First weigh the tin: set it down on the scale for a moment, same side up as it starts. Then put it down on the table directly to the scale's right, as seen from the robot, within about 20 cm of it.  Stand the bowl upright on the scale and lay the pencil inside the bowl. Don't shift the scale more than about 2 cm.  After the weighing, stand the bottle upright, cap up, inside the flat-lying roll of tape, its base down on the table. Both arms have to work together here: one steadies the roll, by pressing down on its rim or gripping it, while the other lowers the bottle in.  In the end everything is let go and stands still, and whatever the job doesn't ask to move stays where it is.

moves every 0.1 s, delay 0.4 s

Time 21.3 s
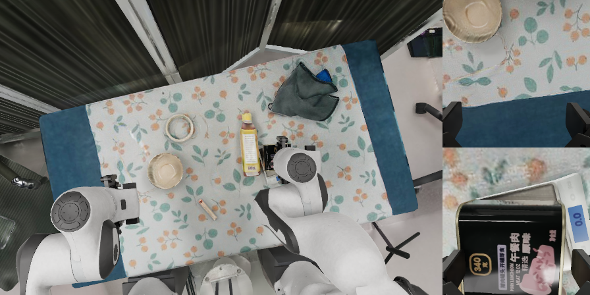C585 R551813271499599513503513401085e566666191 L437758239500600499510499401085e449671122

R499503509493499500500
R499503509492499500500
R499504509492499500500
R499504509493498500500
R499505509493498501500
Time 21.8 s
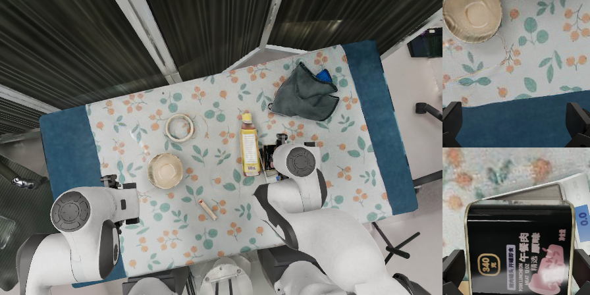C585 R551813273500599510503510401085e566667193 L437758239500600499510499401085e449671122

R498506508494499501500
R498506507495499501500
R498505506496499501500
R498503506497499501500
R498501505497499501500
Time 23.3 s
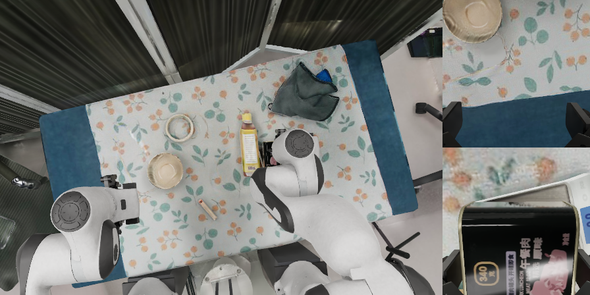C585 R551816275500600500504500400085e565669199 L437758239500600499510499401085e449671122

R500500499500500500460 L505507506499503500460
R500500499500500500460 L510513512498506500460
R500500499500500500460 L516522521496509501460
R500500499500500500460 L521530529495512501467
R500500499500500500460 L524534534494514501475
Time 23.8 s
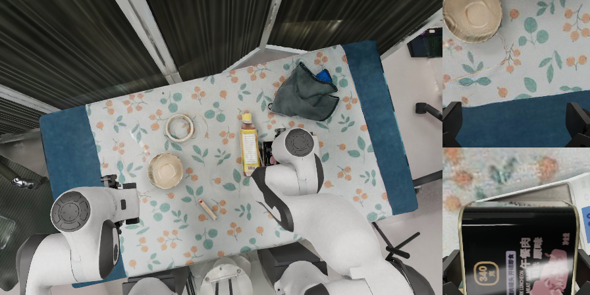C585 R551816276500600500504500400084e565669199 L437758239500600499510499401083e449671123

L525535537494515501484
R501491499 L524535538494515500493
R501481499 L524534539494515500500
R509472500500498500490 L523534539493514500500
R518464502500496500490 L523534539493514501500
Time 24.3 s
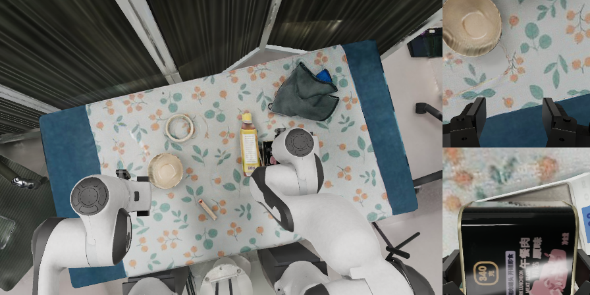C585 R551816276500600500504500400083e565669199 L443766244498600495500495400043e447668132

R530467504501493500490 L523535540494515501500
R539474504502492500490 L523535540494515501500
R545484503502491500490 L523536540494515501500
R546491501502490500490 L523536540494515501500
R545495499501490500490 L523536540495515501500
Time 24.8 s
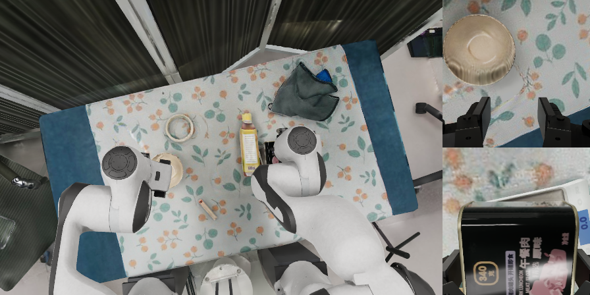C585 R553813275500600498507498400083e566668197 L452777254496599489484488402040e447664153

R544496499501489500490 L523536540495515501500
R541498500501490500490 L523535540495515501500
R537500500501491500490 L522533538495514501500
R527500501502493500490 L517527532496512501500
R518506503502495500490 L514523527497510501500
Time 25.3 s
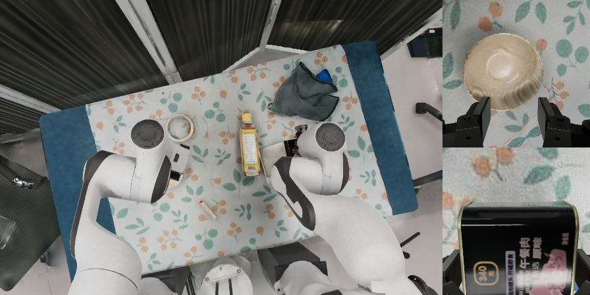C585 R569810277500600499518499402083e569667194 L460788265492598482468481407040e449665174

R510510505502497500490 L511519523497509501500
R506513505503498499490 L510515520498508500500
R504514506 L507510516498506500500
R503511506 L504506511499504500500
R502509506 L502504508499503501500
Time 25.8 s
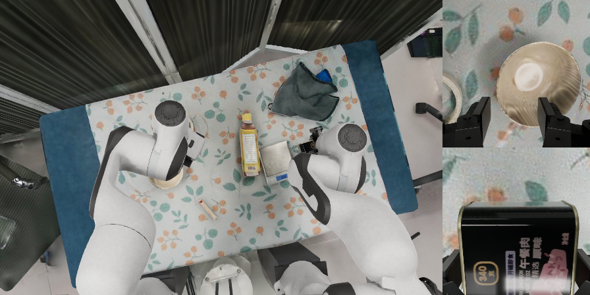C585 R581812276499600498528498404083e572667195 L467798274489597479457476413040e451670190

R502504506 L501502506
R501503506 L501502505
R501503507 L501502505
R501503507 L501502504
R500501507 L501501502
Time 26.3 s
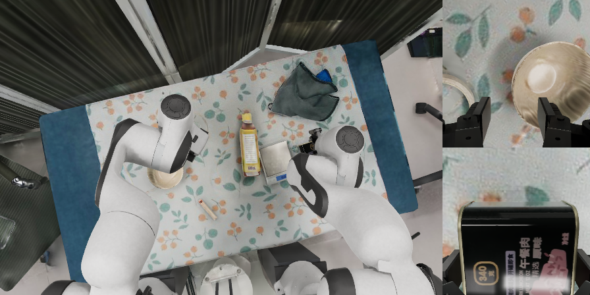C585 R582818275500600498529498404083e572669201 L469801277488597478453475415040e452672195

R500499507
R500498507
R500498506
R500498506
R500498505
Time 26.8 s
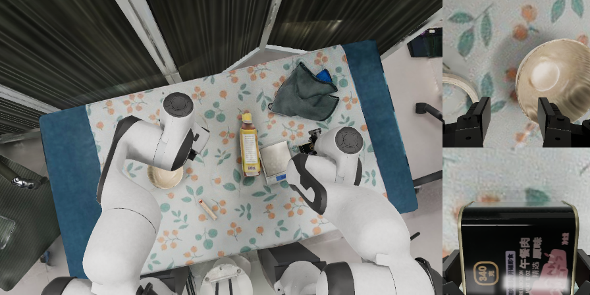C585 R582820275500600498529498404083e572670203 L469801278487597478452474416040e452673196

R499498504
R499498503
R499498502
R499498501
hold
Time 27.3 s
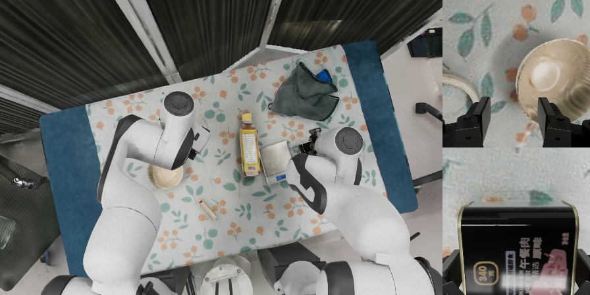C585 R582820276500600500529500404083e572670203 L469801278487597478452474416040e452673197

hold
hold
hold
hold
R501499499499500500514 L497509496
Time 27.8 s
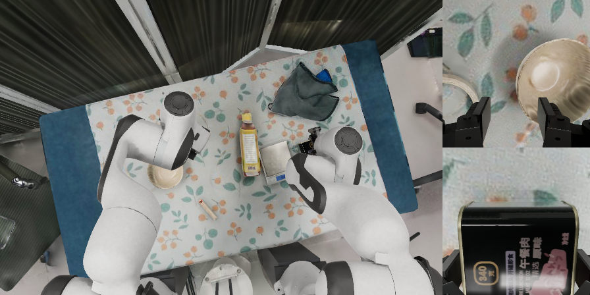C585 R582820277500600501529500404083e572670203 L469801278487597478452474416040e452673197

L495518493
L493530489
L491539489
R500494497 L492544491
R499489497 L494543493
R500489497 L496533497
R500485497 L498525499
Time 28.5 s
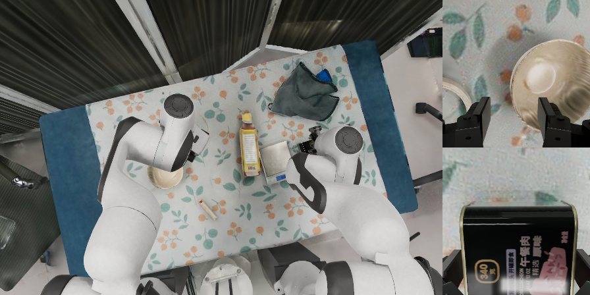C585 R582819278501600501529501404085e572670203 L468804276486596476452472417040e452674197

R500484496 L499519501503499499500
R501484496 L499516502503499499500
R501489495 L499513502503498499500
R502491495 L499512502503498499500
R502492494 L499512502503498499500
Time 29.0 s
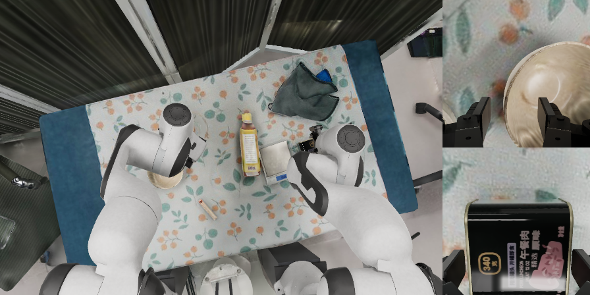C585 R582816278500600501529501404085e572669200 L466816273486596475451472418040e452676202

R502493494 L499512502503498499500
R502492494 L499513502503498499500
R502491494 L499513501503499500500
R502493494 L499513501503499500500
R502496495 L499511502503498500500
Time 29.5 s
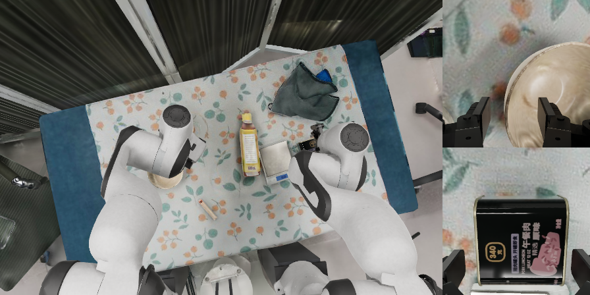C585 R582811278499600501529501404085e572667196 L466818272486596476451472418040e452677203

R503499495 L500510502503498499500
R503501494 L500508503503498499500
R503502494 L500508503503498499500
R503502494 L500508503503498499460
R502502495 L500507501502498500460
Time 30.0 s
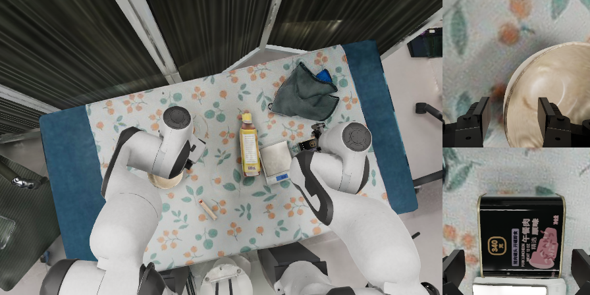C585 R581808278499600501529501404085e572667193 L465819272486596476450472418040e452677203

R501501496 L499505501501498500463
R500501497 L500502501501499500472
R500501498 L500500501500499500480
R500501498 L500499500500500500489
L500499500500500500494
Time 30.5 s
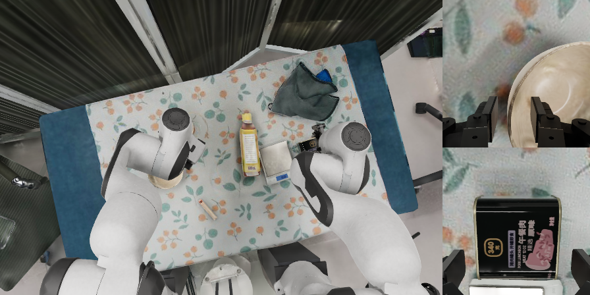C585 R582808278500600500529500404085e572666193 L465821272487597477451474417024e452678204

L500499500500500500494
L500499500500500500494
hold
hold
hold
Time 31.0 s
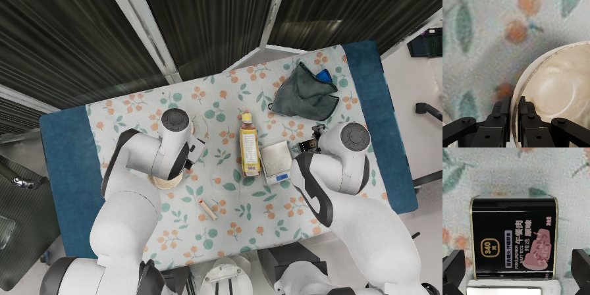C585 R582808277500600499529499404085e572666193 L465822273487597478452474416005e452678204

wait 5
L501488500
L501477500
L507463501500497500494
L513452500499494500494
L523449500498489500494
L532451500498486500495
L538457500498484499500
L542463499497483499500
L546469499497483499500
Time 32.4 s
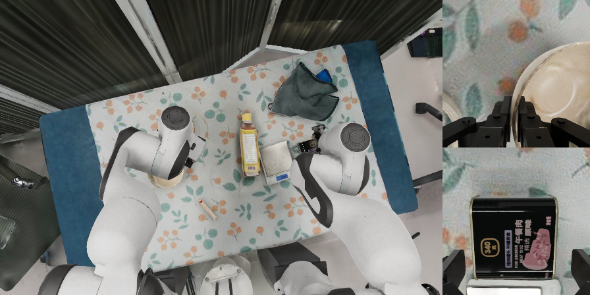C585 R582808277500600500529500404085e572666193 L467814274487597479455476414003e452675201

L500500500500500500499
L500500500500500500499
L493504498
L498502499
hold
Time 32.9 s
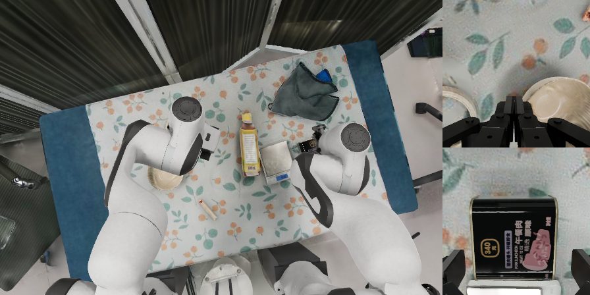C585 R582808277500600500529500404085e572666193 L478800276491597479471477407001e453672195

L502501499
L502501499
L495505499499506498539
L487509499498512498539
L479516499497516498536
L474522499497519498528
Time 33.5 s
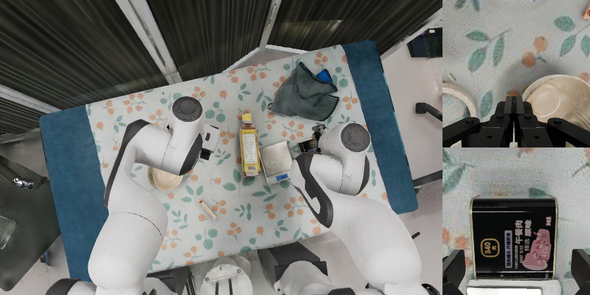C585 R582808277500600500529500404085e572666193 L477801276490597478471477407001e453672195

L477529498498515499520
L482533496499511499512
L489526497499506500500
L494524497499504500500
L496520498
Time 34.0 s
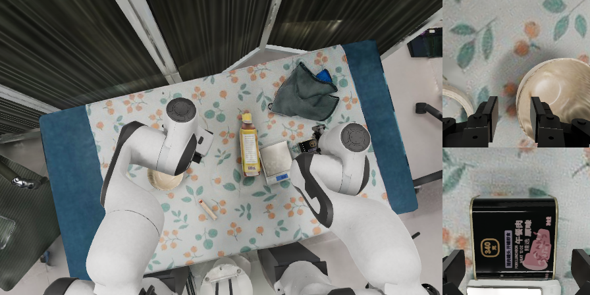C585 R582808277500600500529500404085e572666193 L471804275489597478457475413032e452673196

L496519499
L496514500
L495513500
L495512501
L495512500
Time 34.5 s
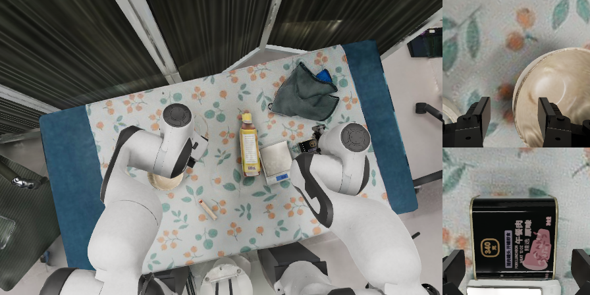C585 R582808277500600500529500404085e572666193 L468813273488597477452474416040e452675200

L496509501
L496509500
L496510501
L496511500
L497509501
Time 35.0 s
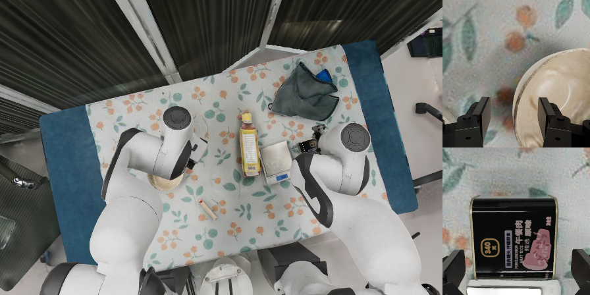C585 R582808277500600500529500404085e572666193 L468818272488597477452474416040e452676202

L497507501
L497504502
L497503502
L497502503501501500460
L497502503501501500460
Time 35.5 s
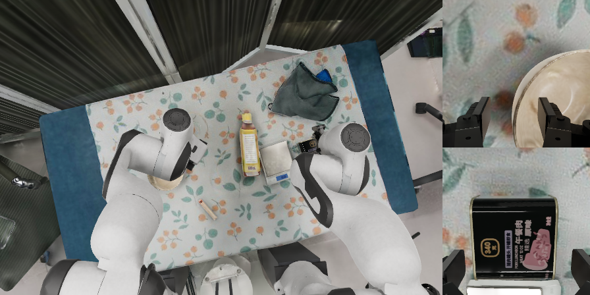C585 R582808277500600500529500404085e572666193 L467820271488597477452474416040e452677203

L498502502501501500463
L498502501500500500471
L500501500500500500480
L501501500500500500489
L501501500500500500494
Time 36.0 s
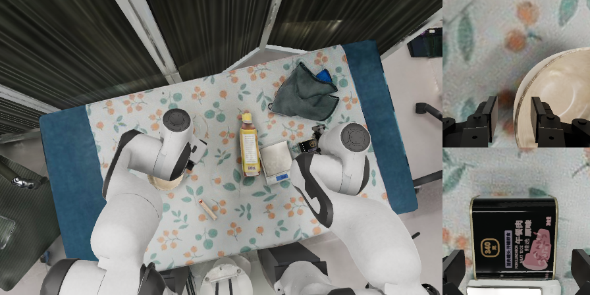C585 R582808277500600500529500404085e572666193 L467821272488597477451475417024e452677204

L502501500500500500494
L502501500500500500495
L501501500
L501501500
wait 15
L502490500
L503479500
L509465500500497500495
L513452501499494500495
L520444501499489500495
L525441501499486501495
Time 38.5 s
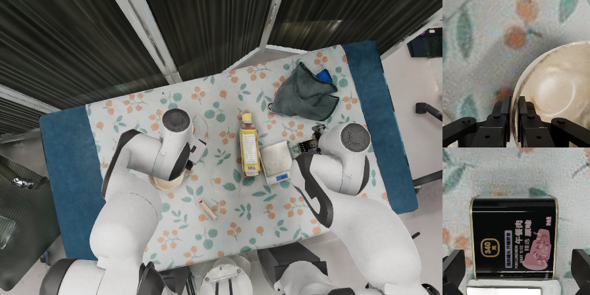C585 R582808277500600500529500404085e572666193 L466821272488597478451475417005e452677203

L530444501498484501495
L534448499498483501495
L538454499497482501495
L540459500497482500495
L542464500497482500495
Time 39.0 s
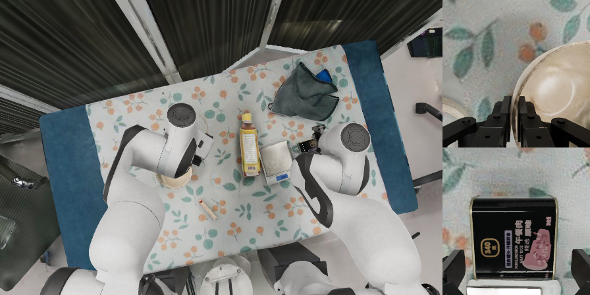C585 R582808277500600500529500404085e572666193 L474810274491597478459476412005e453675199

L543469501497482500495
L545474501497482500495
L546480502497482500495
L548485504496482500495
L548488504496483500495
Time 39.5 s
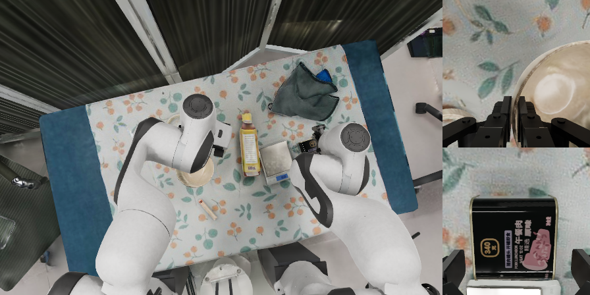C585 R582808277500600500529500404085e572666193 L489799276496597477479477405005e455673197

L549489505496483500495
L549489506496483500495
L549490506496483500495
L549492506496483500495
L548496506496483500495
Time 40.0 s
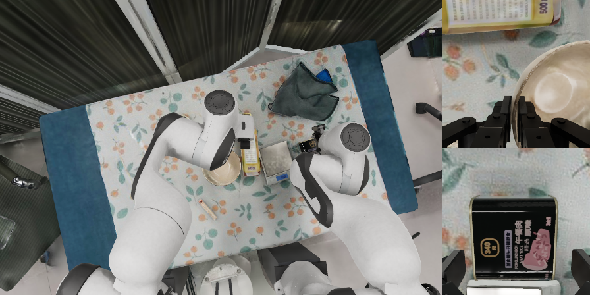C585 R582808277500600500529500404085e572666193 L506796278502597477500477403005e459675199

L548500507496483500495
L547505507497483500495
L547509509498483500495
L546513510499483499495
L543513510499484499495
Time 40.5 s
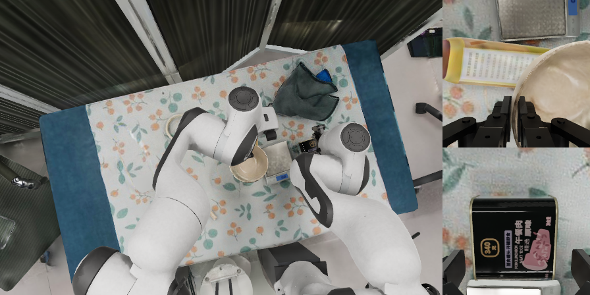C585 R582808277500600500529500404085e572666193 L524798279507597477522476405005e464680204

L532507509499488499495
L523508508499492500495
L516507508500494500495
L512506508500495499495
L509505507500497499495
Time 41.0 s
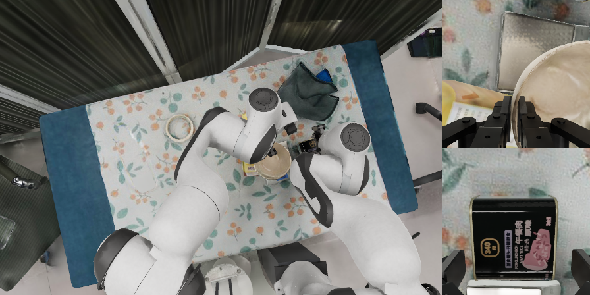C585 R582808277500600500529500404085e572666193 L539806281511597477541474412005e470687210

L507503506
L505500505
L505497505
L505496505
L505496505
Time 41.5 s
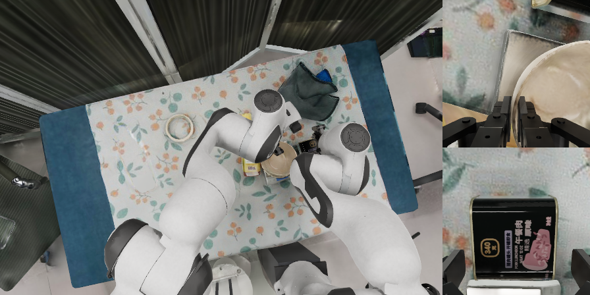C585 R582808277500600500529500404085e572666193 L544813281513596476546473416005e473692214

L505496505
L505497505
L505496505
L505496505
L505496505
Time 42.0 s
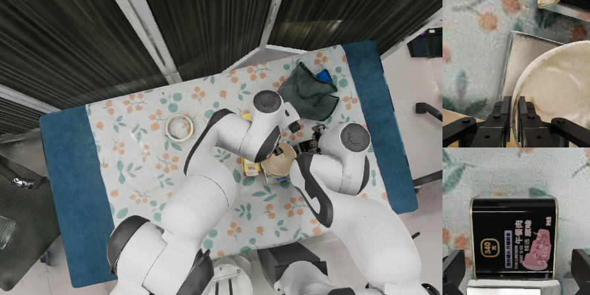C585 R582808277500600500529500404085e572666193 L544816281513596476547473416005e474694215

L505496505
L505496505
L504496504
L503496502
L501497501
L499497500
L498497499
L498497499
L498497499
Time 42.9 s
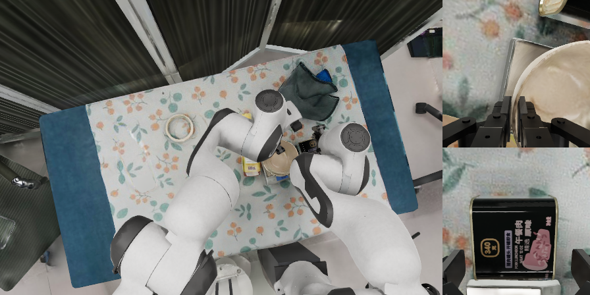C585 R582808277500600500529500404085e572666193 L545816283514596477548474416005e475694215

L498497498
L498497498
L498497498
L498497498
L498497498
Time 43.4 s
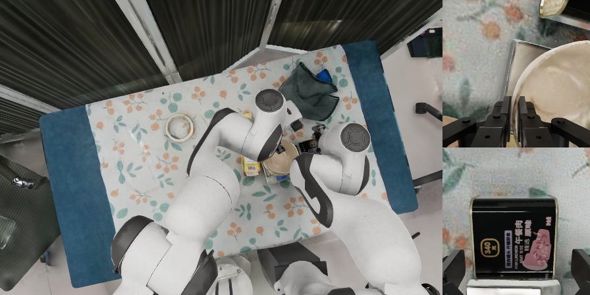C585 R582808277500600500529500404085e572666193 L545816283514596477547474416005e476694215

L498497498500500501530
L498497498500500501530
L499497499500500500528
L499498499500500500520
L499500499500500500511
L499501499
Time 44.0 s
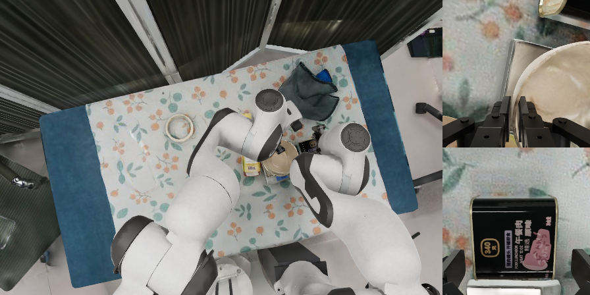C585 R582808277500600500529500404085e572666193 L545816283514596477547473416011e476694215

L499502498
L499502499
L499502499
L499502499
hold
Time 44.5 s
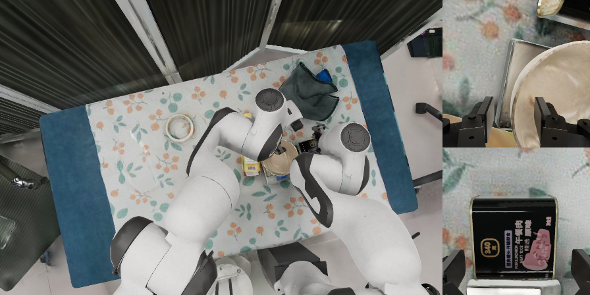C585 R582808277500600500529500404085e572666193 L545815283514596477547473416034e475694214

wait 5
L499489503
L498479505
L493466508500499501500
L489455509500498501500
L490462507
R490496503500495500460 L482464505500493502500
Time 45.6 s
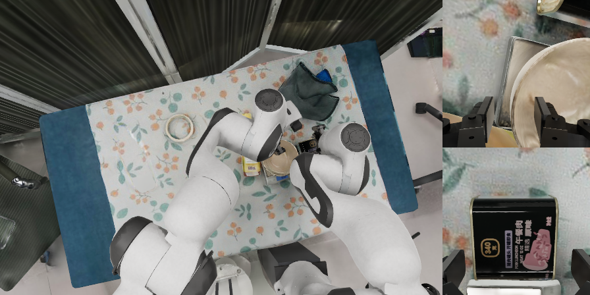C585 R582808277500600500529500404085e572666193 L545815283514596477547473416034e475693214

R481493506500491500460 L475469502500488503500
R469488510500485500460 L466472498500483505500
R461485512500481500468 L459473494500480506500
R456482512499479500477 L455475491501478506500
R455481511499478500486 L453477490501477505500
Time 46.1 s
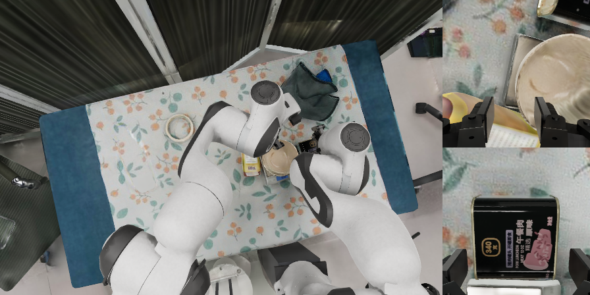C585 R582808277500600500531500405077e572666193 L541802286514597479549475417034e472688210

R455480509498478500495 L452481490502476505500
R456480507498477500500 L452485491503476505500
R456481503498476500500 L452491493503476505500
R456482500498475500500 L452495493504476505500
R455485494498474500500 L452498494504477504500
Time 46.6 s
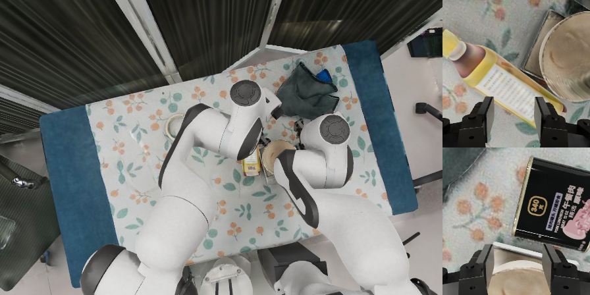C585 R567804283500600502553501415040e569666193 L527794286512598483567479429034e466680203

R455486490498474499500 L452499495504477505500
R456489483499473499500 L452499495504477505500
R458491478499473499500 L452499496504477505500
R462493471499473499500 L451501497505477506500
R465495466499474499500 L451502497505477506500
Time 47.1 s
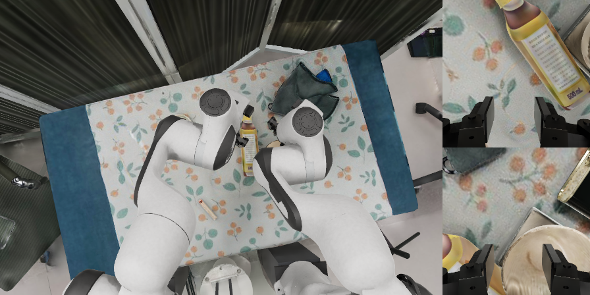C585 R550799286499600501577501436040e566666192 L509791285511599487585484450034e460674195

R469498460499475499500 L452504497505478506500
R472500455499476499500 L452506497505478506500
R475501453500477499500 L453508498505478506500
R476502453500477500500 L454510498504478506500
R477503453501478500500 L460510499504480505500
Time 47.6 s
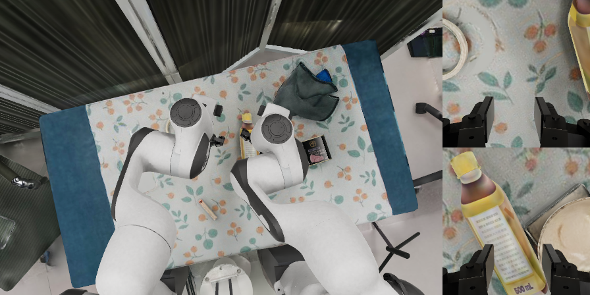C585 R533799281499600501594501467040e563666191 L490793283508599492596490474034e456670190

R477503454501478500500 L466509500504482505500
R477503454502478500500 L478505501504488503500
R477503454502478500500 L489501502503492502500
R477504455502478500500 L496498503503496502500
R478504455502478500500 L499497504503497502500
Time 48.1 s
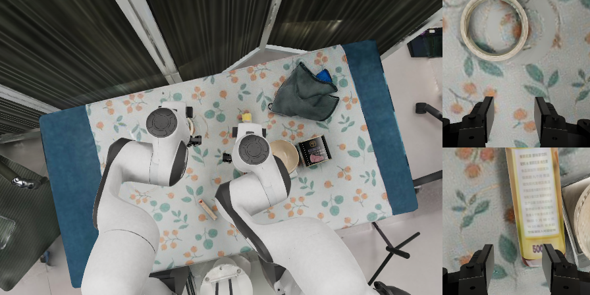C585 R521801267500600498600500496040e561665186 L473797282503600496600497498034e453669187

R478504456502478500500 L499497504503497502500
R478504456502478500500 L499498504503497501500
R478504457502478500500 L500498502
R480503459502479500500
R488501469501485500500
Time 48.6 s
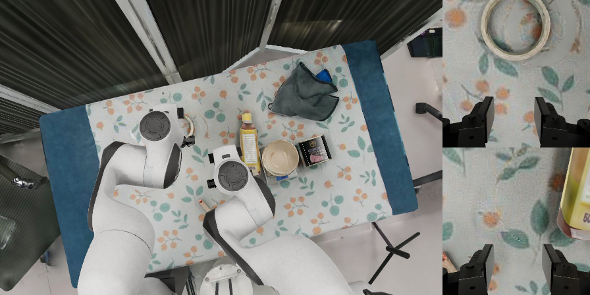C585 R510805253500600499597500525040e560665182 L469798282502600497600498504034e452669187

R491501473501487500500
R493501477502488501500
R493501478502489501500
R494501479501490500500
R497500483501493500500
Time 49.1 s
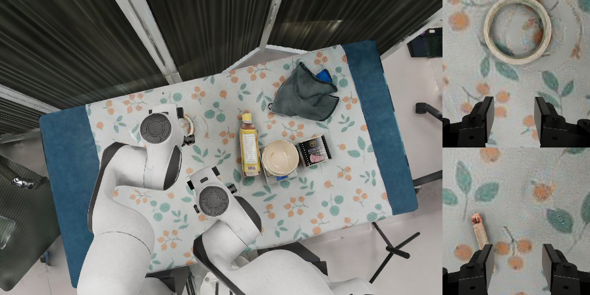C585 R499807240500600499587500549040e558665180 L469797282501600500600499507034e452668186

R498500485501494500500
R500501487501495500500
R500501487501495500500
R499502487501495500500
R498502486501495500500
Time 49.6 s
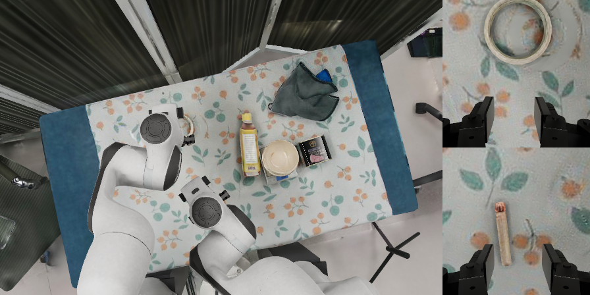C585 R495808235500600499581501559040e557665179 L469797282501600500600499507034e452668186

R499502487501496500500
R501502489501497500500
R503502492
R504501494
R504501494
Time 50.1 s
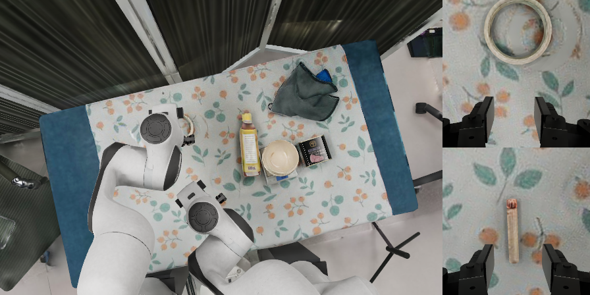C585 R493808232500600499577501564040e557665179 L469797282501600500600499507034e452668186

R504501494
R504501495
R503500497
R502498499
R502497500
R501496501
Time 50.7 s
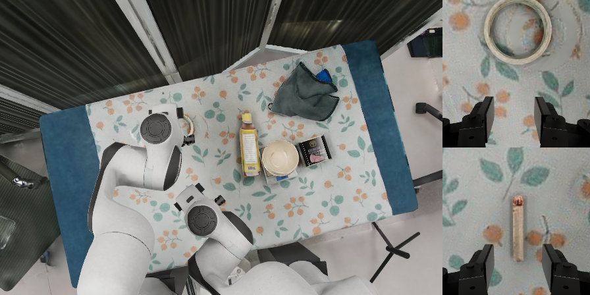C585 R493809230500600499576501565040e556665178 L469797282501600500600499507034e452668186

R501497501
R501498501
hold
hold
hold
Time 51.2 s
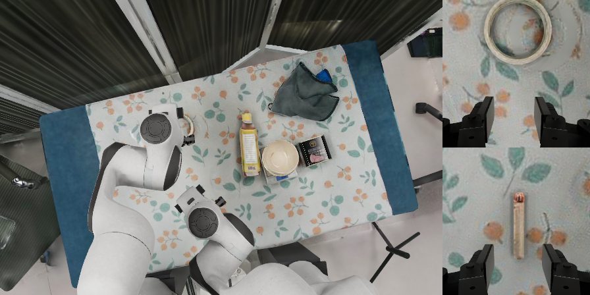C585 R493809229500600500575500566040e557665178 L469797282501600500600499507034e452668186

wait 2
R500509500
R500518500
R499529501
R498536502
R498533503
R497531503
R496528504
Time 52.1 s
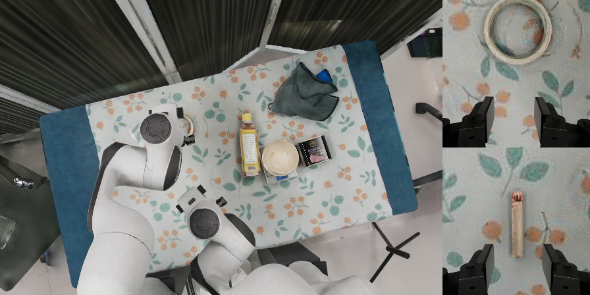C585 R494810229500600500576500565040e556665178 L469797282501600500600499507034e452668186

R495524505
R494519505
R493517505
R492515505
R492515505
